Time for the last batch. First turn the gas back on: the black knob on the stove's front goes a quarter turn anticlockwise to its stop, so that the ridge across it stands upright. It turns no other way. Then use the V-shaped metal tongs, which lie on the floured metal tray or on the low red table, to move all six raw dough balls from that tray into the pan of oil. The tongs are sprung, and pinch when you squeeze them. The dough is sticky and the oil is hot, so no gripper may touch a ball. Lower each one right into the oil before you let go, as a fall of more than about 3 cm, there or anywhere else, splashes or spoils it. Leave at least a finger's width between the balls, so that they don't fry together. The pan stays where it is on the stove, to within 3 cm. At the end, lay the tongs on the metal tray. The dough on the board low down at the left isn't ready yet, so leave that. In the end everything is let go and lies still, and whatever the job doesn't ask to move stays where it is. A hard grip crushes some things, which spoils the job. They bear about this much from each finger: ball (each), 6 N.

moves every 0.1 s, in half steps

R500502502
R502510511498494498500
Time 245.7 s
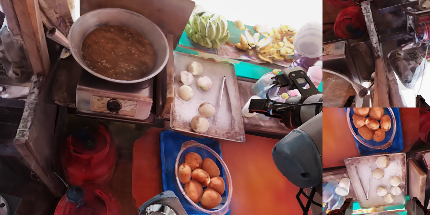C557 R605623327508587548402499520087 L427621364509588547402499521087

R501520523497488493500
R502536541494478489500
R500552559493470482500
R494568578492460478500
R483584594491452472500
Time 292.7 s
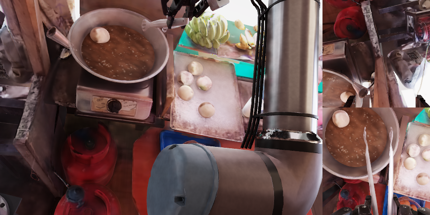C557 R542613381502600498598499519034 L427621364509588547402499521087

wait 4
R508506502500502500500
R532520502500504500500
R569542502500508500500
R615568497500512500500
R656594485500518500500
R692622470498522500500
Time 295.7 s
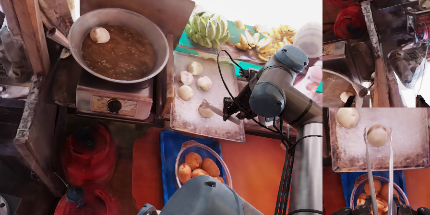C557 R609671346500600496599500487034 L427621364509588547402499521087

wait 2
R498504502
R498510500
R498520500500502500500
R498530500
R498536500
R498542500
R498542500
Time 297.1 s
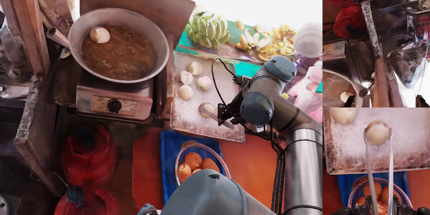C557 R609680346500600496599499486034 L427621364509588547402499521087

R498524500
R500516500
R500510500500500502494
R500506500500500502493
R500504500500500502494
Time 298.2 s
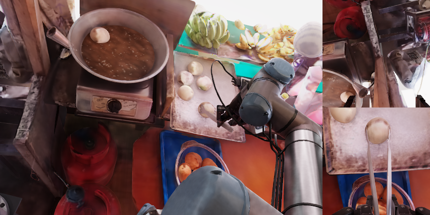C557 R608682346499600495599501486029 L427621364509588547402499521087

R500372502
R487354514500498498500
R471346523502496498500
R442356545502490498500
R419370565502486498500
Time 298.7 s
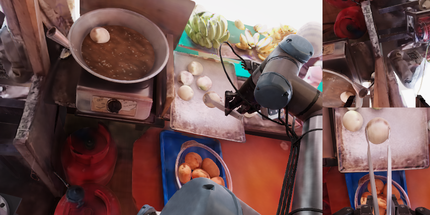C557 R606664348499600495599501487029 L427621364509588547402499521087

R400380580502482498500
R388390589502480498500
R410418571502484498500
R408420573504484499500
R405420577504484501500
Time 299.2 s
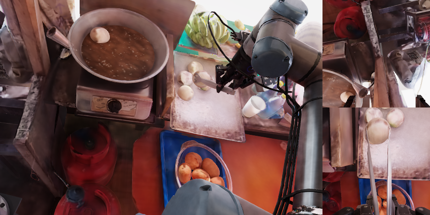C557 R591647360500600496600500497029 L427621364509588547402499521087

R395414585504482501500
R386406591504480501500
R381402594504478501500
R408424573502484498500
R406424573502484498500
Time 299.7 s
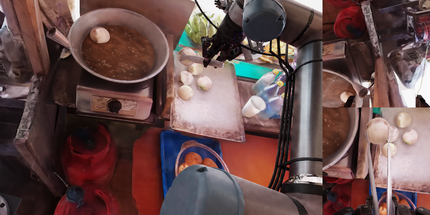C557 R577635372499600498600501506029 L427621364509588547402499521087

R418434563502486498500
R425436560502486498500
R444452544502490500500
R463468529502494500500
R478480516
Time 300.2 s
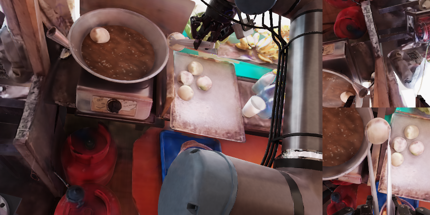C557 R566627381500600498599500512029 L427621364509588547402499521087

R488488508
R493492505
R496494501
R498496502
hold
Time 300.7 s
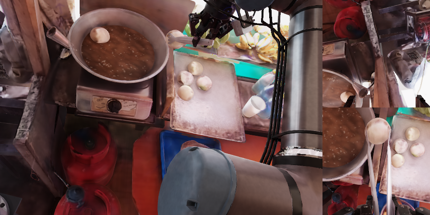C557 R565626382500600499599501513029 L427621364509588547402499521087

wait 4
R484510519500496500500
R437530569500486500500
R370564627502472498500
R304596670502462498500
R328586645502468498500
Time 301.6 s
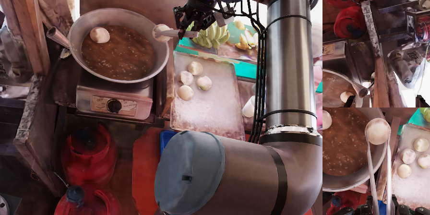C557 R552631394500600499598500522029 L427621364509588547402499521087

R307598638502466500500
R333588607502472500500
R375566575502480500500
R417544546500486500500
R454524525500492500500
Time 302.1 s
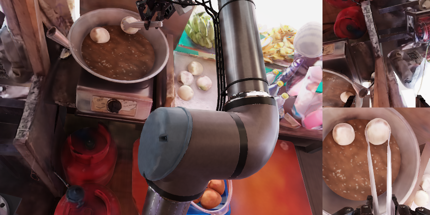C557 R530643409500600500594500535029 L427621364509588547402499521087

R477512514
R491506506
R495504503
hold
hold
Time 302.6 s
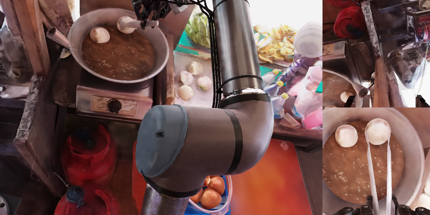C557 R528644411500600500593500536029 L427621364509588547402499521087

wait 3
R500504500
R500508500
R500516500502502500500
R500524500
R498528500
R498530500
R498532500
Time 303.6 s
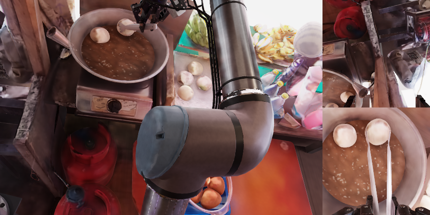C557 R528648411500600501593500536029 L427621364509588547402499521087

R498534500
R498534498
R498534498
R500530498
R500524498
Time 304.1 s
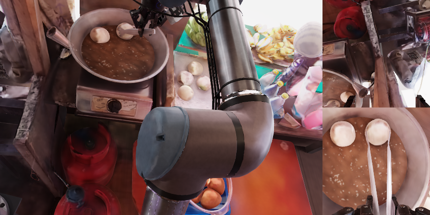C557 R528653411500600501593500535029 L427621364509588547402499521087

R500516498
R500508500
R500504500500502500504
R500500500
hold
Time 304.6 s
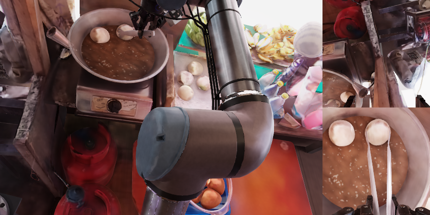C557 R528655411500600501594500535031 L427621364509588547402499521087

hold
hold
hold
R500478500
R500456500
R505420495
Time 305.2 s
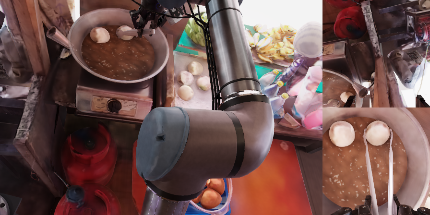C557 R528653411500600501594500535034 L427621364509588547402499521087

R510390490500502500500
R535384470498508500500
R561384453498514500500
R583390433498520500500
R600392420498524500500
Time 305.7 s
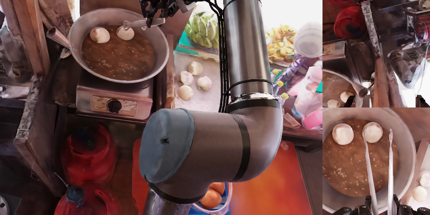C557 R534636406500600500595500530034 L427621364509588547402499521087

R607398414498528500500
R612404409496528499500
R615406407496530499500
R615408405496530499500
R617408405496530499500
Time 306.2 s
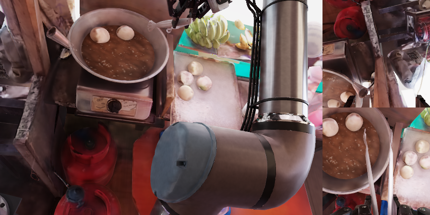C557 R549623394500600499599500517034 L427621364509588547402499521087

R617408405496530499500
R603418417498526500500
R588430428498522500500
R561450449500516500500
R539468467500510500500
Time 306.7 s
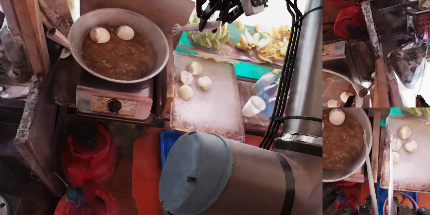C557 R565610381500600497600500503034 L427621364509588547402499521087

R522482482
R510490490
R505494495
R503496496
hold
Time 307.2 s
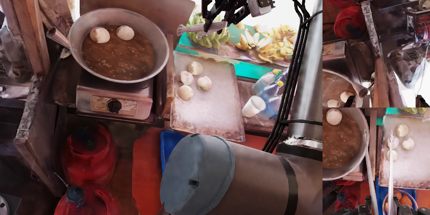C557 R567609379500600497600500501034 L427621364509588547402499521087

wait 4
R502508502
R511528504
R525560507500504500500
R540600506500508500500
R553638503500510500500
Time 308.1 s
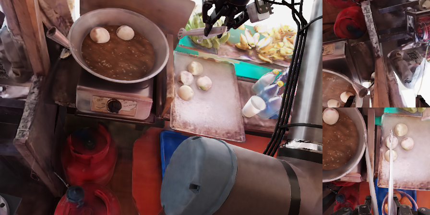C557 R569614380500600497600500500034 L427621364509588547402499521087

R563674490500514500500
R568702477500514500500
R568718459500516500500
R561726441500516500500
R554720427500516500500
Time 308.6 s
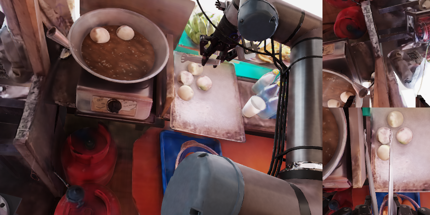C557 R579644376500600497600500492034 L427621364509588547402499521087

R543702421500514500500
R532670425500512500500
R521628439500508500500
R513584458
R507550475
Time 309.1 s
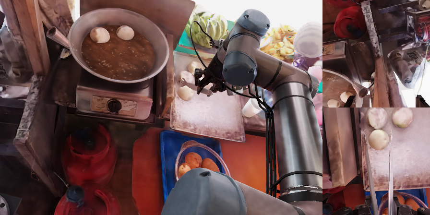C557 R584666367500600497599500487034 L427621364509588547402499521087

R503526486
R502514492
R501506496
hold
hold
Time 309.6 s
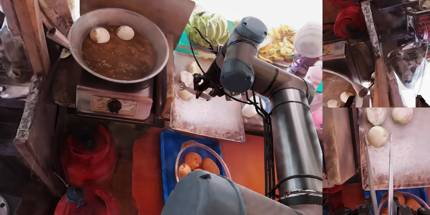C557 R584670365500600497599500486034 L427621364509588547402499521087

R500496502
R500496502
R500496502
R500496502
hold
hold
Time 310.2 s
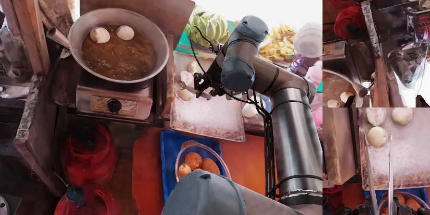C557 R585669365500600498599500486034 L427621364509588547402499521087

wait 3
R500506500
R500510500
R500520498
R500528498
R500534498
R500536498502502500500
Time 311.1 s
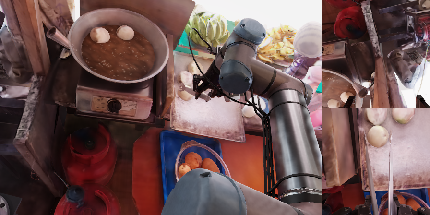C557 R584672365500600497599500486034 L427621364509588547402499521087

R500538498
R500538498
R502540498
R502540498
R502540498
